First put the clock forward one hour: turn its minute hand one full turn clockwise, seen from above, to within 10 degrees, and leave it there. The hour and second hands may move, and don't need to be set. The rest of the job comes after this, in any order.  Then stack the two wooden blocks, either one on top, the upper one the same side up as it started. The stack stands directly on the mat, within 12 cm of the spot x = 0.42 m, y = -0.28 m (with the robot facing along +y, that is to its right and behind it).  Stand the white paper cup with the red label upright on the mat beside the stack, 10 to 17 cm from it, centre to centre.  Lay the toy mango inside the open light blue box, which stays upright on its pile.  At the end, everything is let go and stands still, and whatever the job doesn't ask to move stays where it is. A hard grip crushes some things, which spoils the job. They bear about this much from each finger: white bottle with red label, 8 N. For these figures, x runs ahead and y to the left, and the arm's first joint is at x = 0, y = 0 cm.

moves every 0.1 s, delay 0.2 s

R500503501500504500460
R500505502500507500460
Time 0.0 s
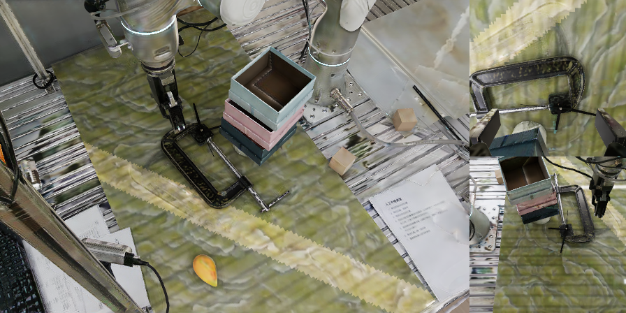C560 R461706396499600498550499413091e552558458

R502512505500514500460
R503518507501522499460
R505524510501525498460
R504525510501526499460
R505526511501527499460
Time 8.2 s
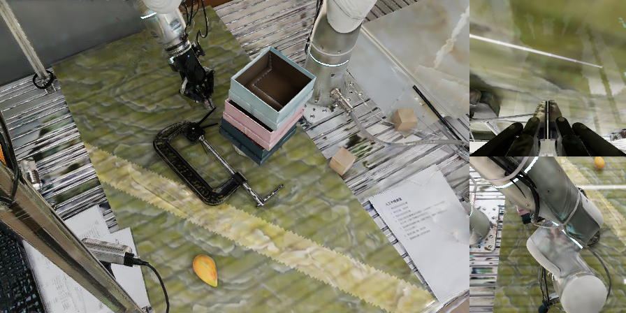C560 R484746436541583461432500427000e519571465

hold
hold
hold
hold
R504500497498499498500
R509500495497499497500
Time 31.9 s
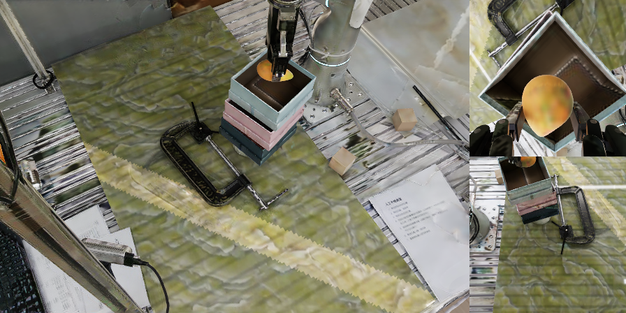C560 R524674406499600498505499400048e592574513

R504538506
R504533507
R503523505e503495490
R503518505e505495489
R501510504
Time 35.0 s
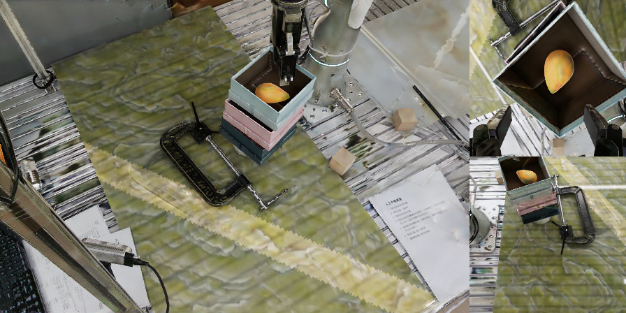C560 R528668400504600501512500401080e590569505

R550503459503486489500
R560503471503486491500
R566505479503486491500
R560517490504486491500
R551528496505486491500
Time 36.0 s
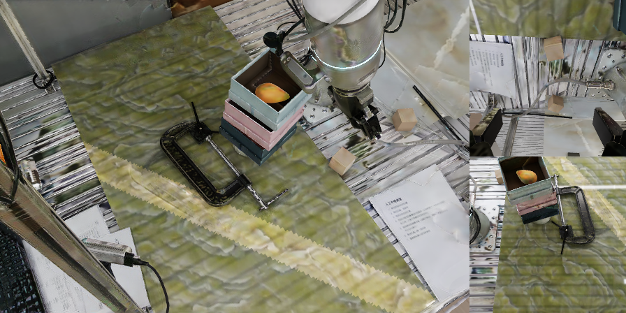C560 R570687380532593520555499416088e567558475

R518570523509489492500
R516565521508490493500
R514560519507491494500
R509549514506494496500
R506541511504497498500
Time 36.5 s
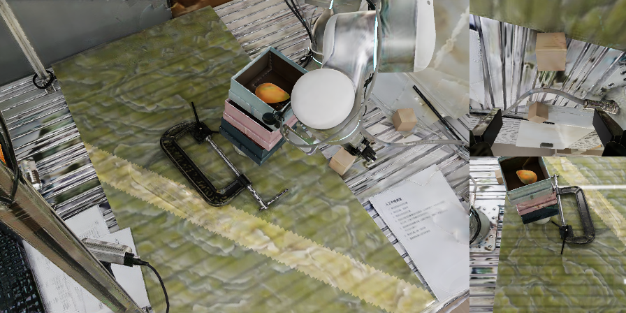C560 R576717387538586535569499427088e558558449

R504528506
R502518507
R501508504
R501503502
hold
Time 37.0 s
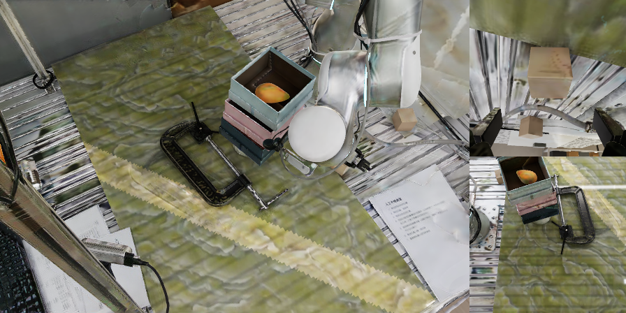C560 R579734390539583540573500431088e553562431

hold
R500507500
R500514500500498500500
R501523503501497500500
R502529505501497500500
R502525506502497499500
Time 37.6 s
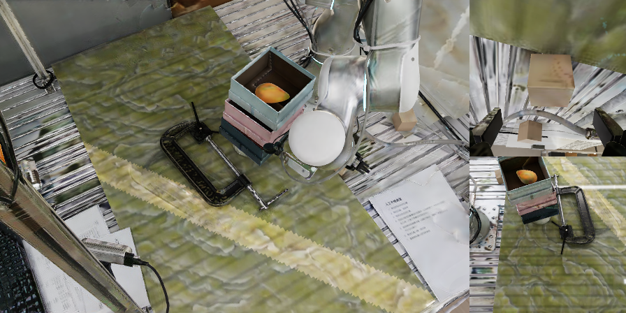C560 R579738389538583540574499432088e553564428

R501518507
R500509501501499500460
R500503500500499500460
R500501499500500500460
R500501499500500500460
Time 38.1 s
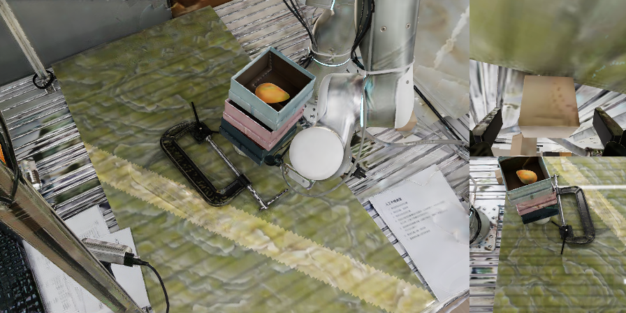C560 R579747391537582543576500435088e551568418

R500500499500500500460
R500500500500500501460
R500500500500500501460
R500500500499500500460
hold
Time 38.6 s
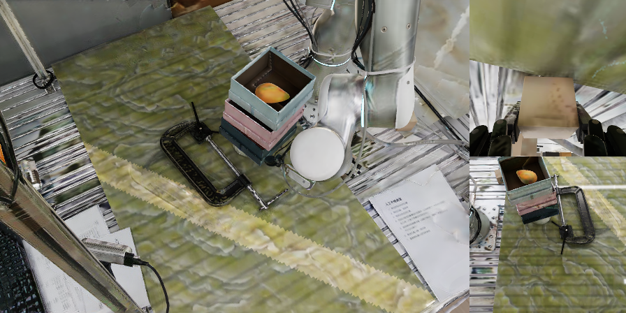C560 R579747391537582543576500435050e551568418

hold
hold
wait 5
R500494499
R500489499
R496476492
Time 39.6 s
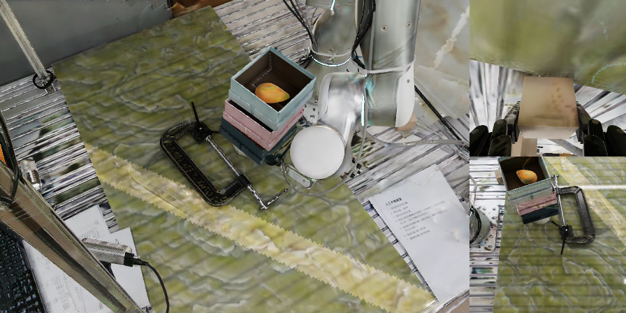C560 R579746391537583543576500435050e551567419

R493467486500501500490
R483468464499505501490
R474473449498508501490
R463481439498510501490
R456487437498511500490
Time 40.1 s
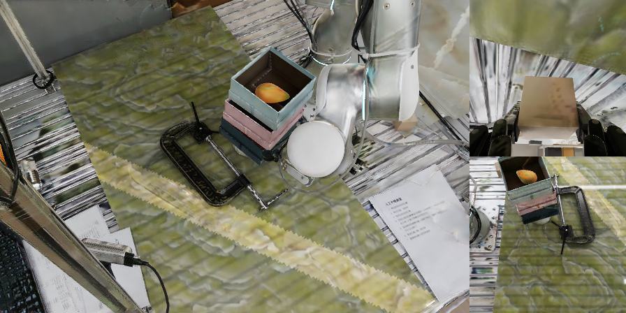C560 R577736388538581544575501434050e552564426

R449490442498511500490
R443490448499511501490
R437490457499511501490
R433490463499511501490
R429490475499512501490
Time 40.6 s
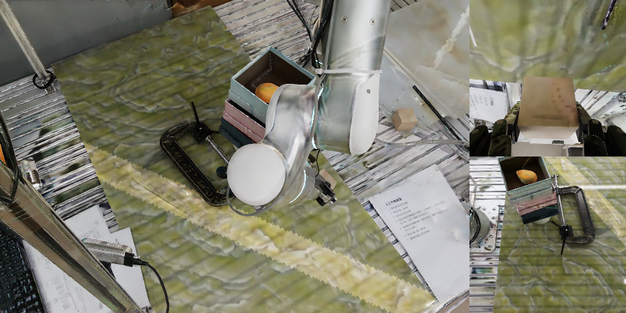C560 R555728361545582536562500421050e544570418

R427490482499512501490
R426490494499511501490
R426490501499511501490
R428490512500511501490
R430490519500511500490
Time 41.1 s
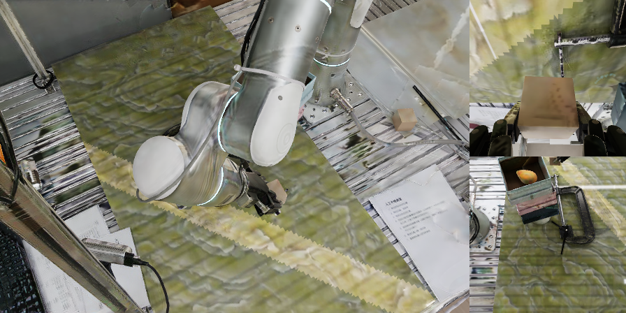C560 R523723354550582526547500412050e534575415

R433490528500512500490
R435491533500512501490
R440493541500511501490
R445496546500511501490
R450499552501511500490
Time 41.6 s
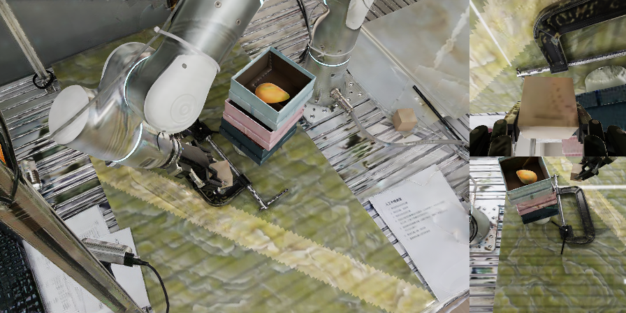C560 R494718364554582518532500405050e524578419

R454500555501511500490
R458501558501511500490
R462500561501511500490
R466500564501511500490
R470501565501511500490
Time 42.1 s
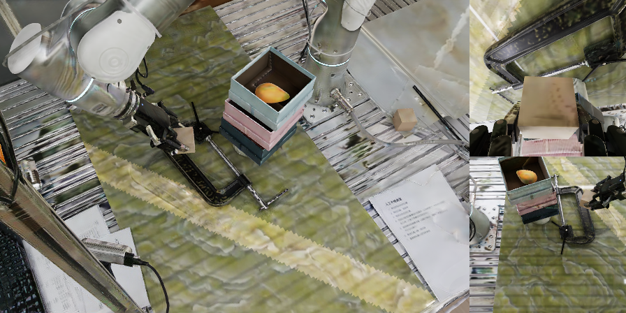C560 R469717391556582507514500401050e516579429

R474500567501512500490
R475500568501512500490
R477499570500511500490
R479500570500511500490
R480503569501511500490
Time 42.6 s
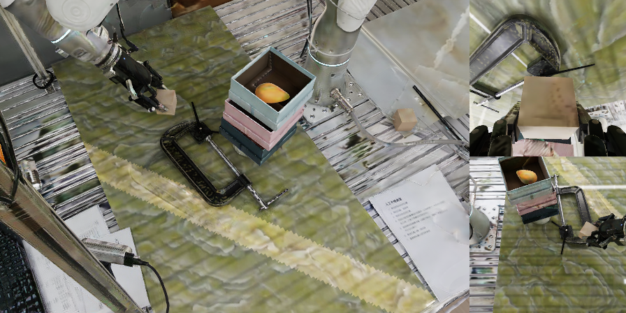C560 R457717419557582498498500400050e511579438

R481506567501510500490
R484516556501510500490
R487526547501510500490
R493537532501508499490
R496543522501506499490
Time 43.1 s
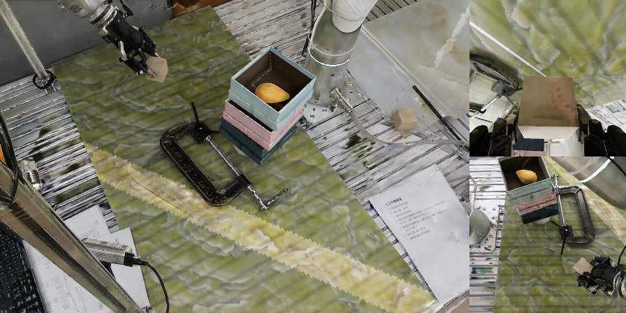C560 R447720450555583489481499402050e504582449

R499543511500503499490
R502540506
R503532502
R504525500
R502517499
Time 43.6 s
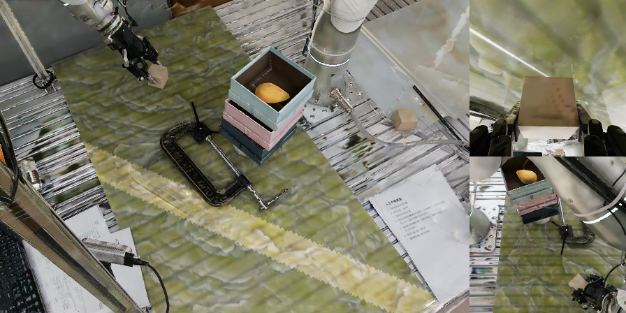C560 R444740460554583484472500404050e494591451

R501513500
R501507500
R501503500
hold
hold
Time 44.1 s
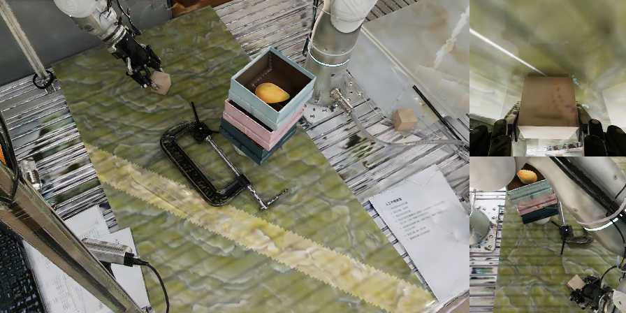C560 R444746460554583484472500404050e492595451

R500501499500501500525
R500500499500501500525
R500500500500500500525
R500500501500500500520
R500500501500500500508
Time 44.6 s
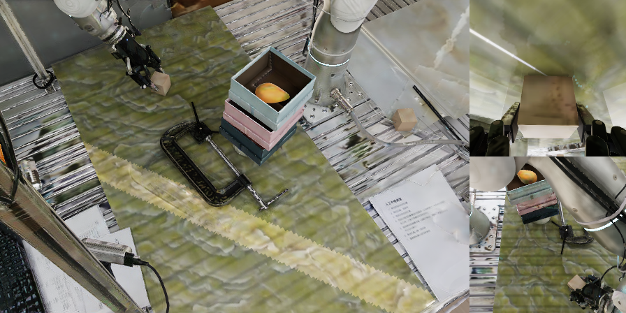C560 R444746460554583484472500404061e492595451

hold
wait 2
R500494500
R500488500
R499473498
R498461497
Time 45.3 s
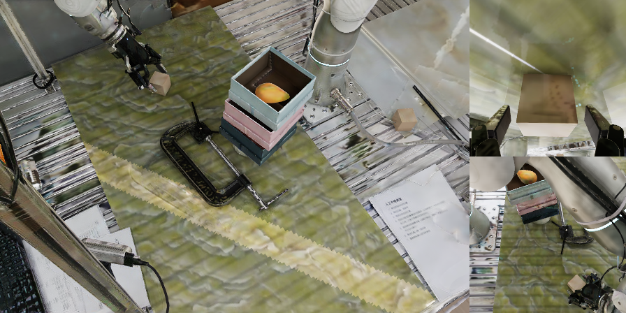C560 R445745460554582484472500404075e492594451

R495455490500498501500
R492454483500496502500
R492464465500492502513
R493472451500489502513
R499485435500487502513
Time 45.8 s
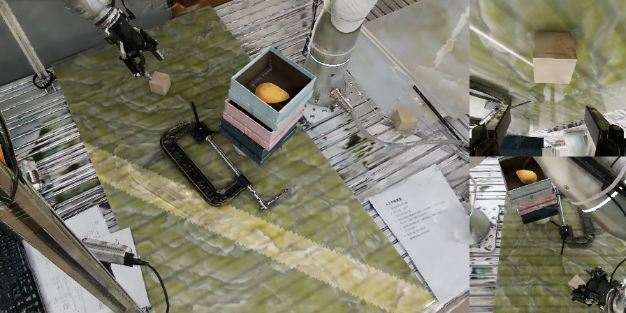C560 R445729458555582485473500404075e498587452

R502492428500486502500
R511497426499486501500
R516499427499486501500
R521499430500487501500
R526499431500487501500
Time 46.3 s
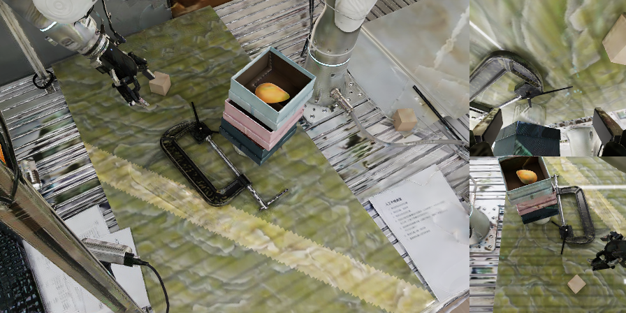C560 R445722429554584496493500400088e503584441

R532500433499486501500
R536500436499486501500
R543499440500486501500
R547499443500486501500
R551499446499486501500
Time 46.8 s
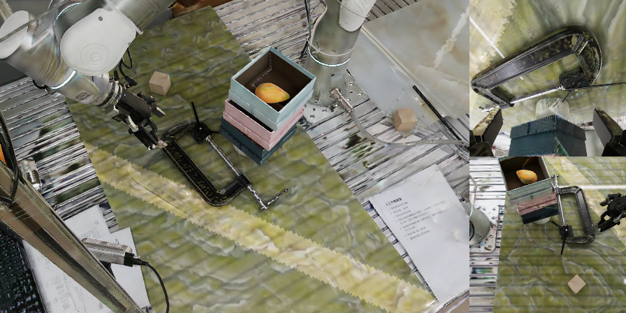C560 R457722398552585508514500401088e511582430

R553500448499487501500
R557499453500487501500
R560500456500486500500
R564500461500486500500
R565501466500486501500
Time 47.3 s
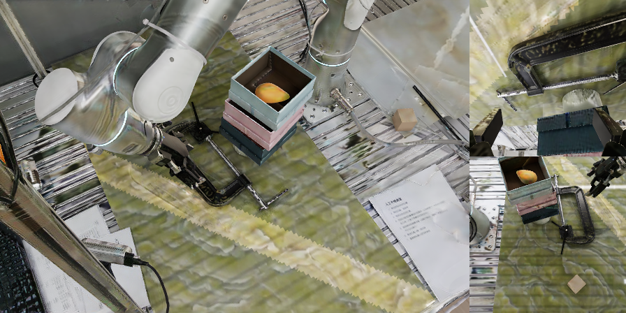C560 R483722370546587519537500407088e522577422

R568500473499486501500
R571500477499486500500
R573501485500486500500
R573502488500486501500
R575501494500486501500
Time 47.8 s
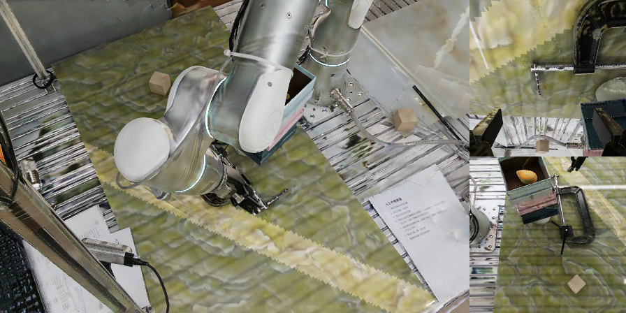C560 R513722355539588527557500418088e534573419

R575500498500486501500
R574501505499486500500
R574501509499486500500
R573501516500487501500
R572501520500486501500
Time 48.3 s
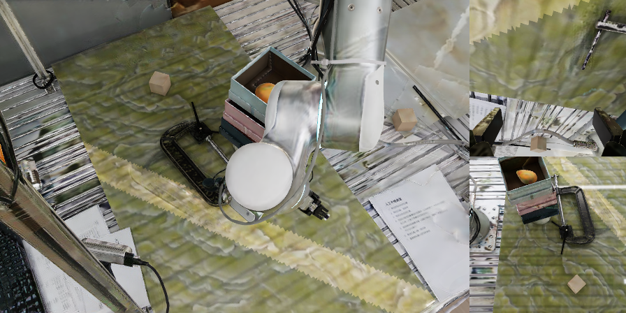C560 R548723352531589533573500432088e545568420

R570501526500485500500
R568501530500485500500
R565501535499486501500
R564501539499486501500
R560501547500486501500
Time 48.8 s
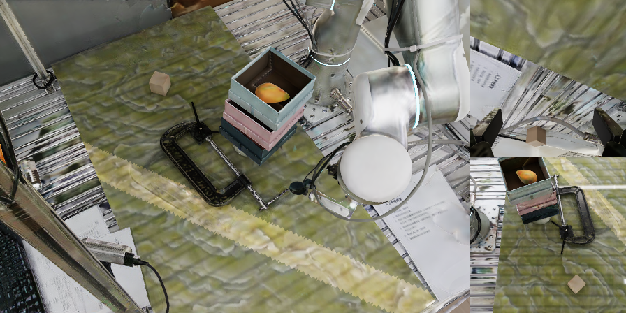C560 R581724362522590538586500449088e554564426

R557502550500486501500
R552502554499486500500
R549501557499486500500
R542501561499486501500
R539502563499485501500
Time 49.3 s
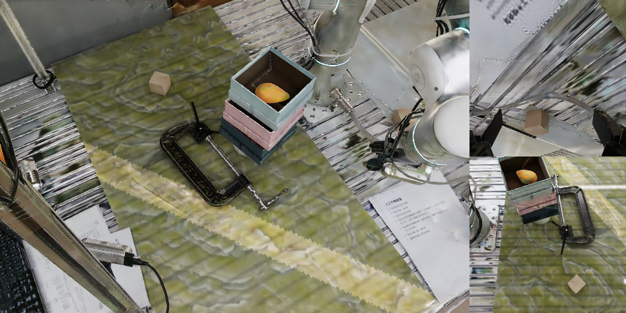C560 R608724383513591539595499469088e560560435

R533502566499486501500
R529502567499486501500
R521505561499487501500
R516509554499488501500
R509518538500492501500
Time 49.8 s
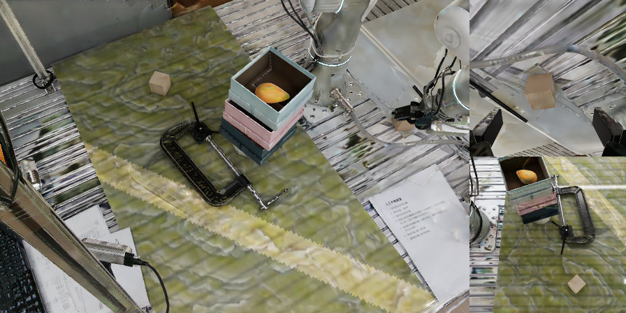C560 R626725412504592539599500490088e564558445

R505526526500494500500
R499524516
R495518513
R497509505
R499503503
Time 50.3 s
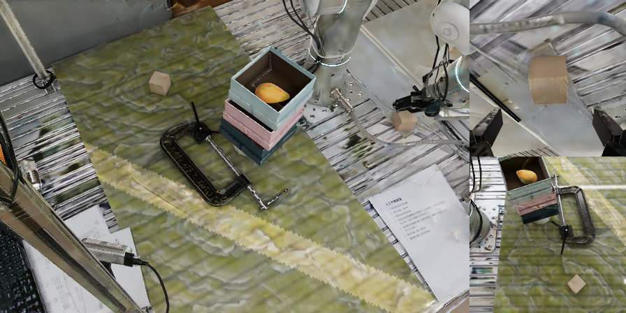C560 R630734425501593538600499500088e566558442

R500501501
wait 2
R500507500
R500513500
R498523503
R497529504
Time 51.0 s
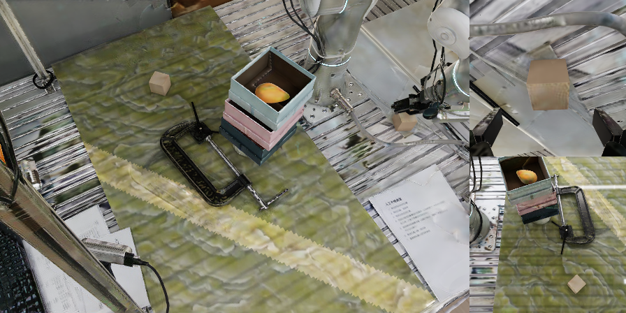C560 R630736425501593538600499500088e566559439

R495525507
R494519507
R496510504501500501460
R497504503501500501460
R499501501501500501460
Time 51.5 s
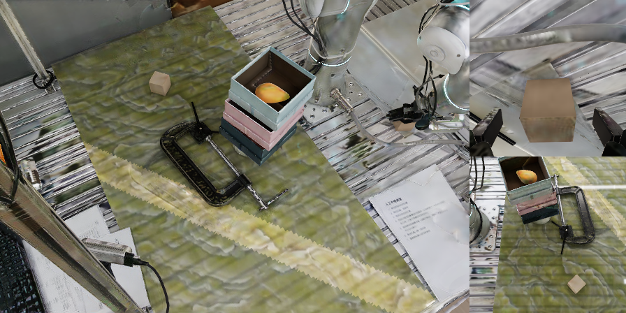C560 R630746426500592538600499500088e572563425

R500500500500500500460
R501500499500500500460
R500500500500500500460
R500500500500500500460
R500500500500500500460
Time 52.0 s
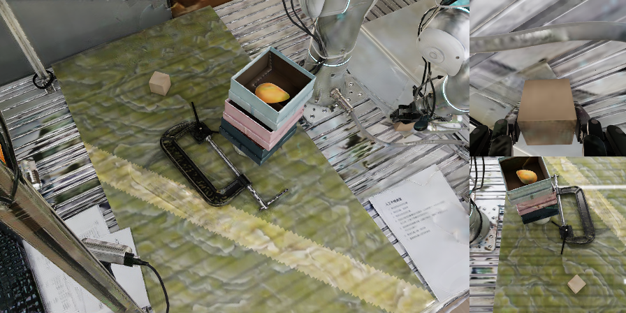C560 R629747426500592539600500500049e572563424

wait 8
R500494500
R500488500
R501475491499501500490
R500465484499502499490
R498469464498506498490
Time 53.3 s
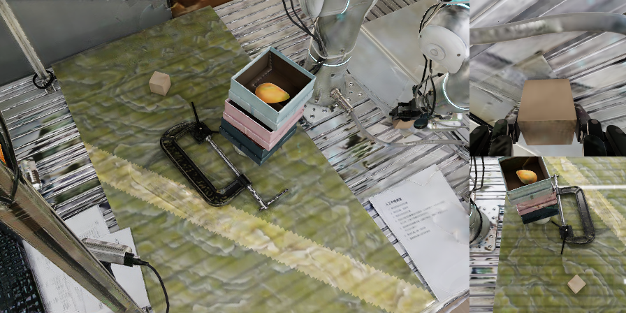C560 R628744427499592540600501500049e570562427

R494477450497510499490
R484485439498513500490
R476489433499514499490
R469492431499515499490
R464493433499515500490
